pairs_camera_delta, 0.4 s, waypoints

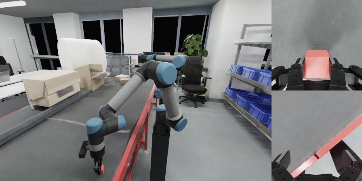R 65 -163 1649, 1 94 34, 83 -20 52, 85. L -198 430 710, 0 94 34, -12 -34 93, 33. Camera 701, 0 -94 -34

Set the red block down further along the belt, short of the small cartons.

L: position x=+14 y=-84 z=+103 rotation rx=+0.0 ry=+4.5 rz=+1.6 grip=-33
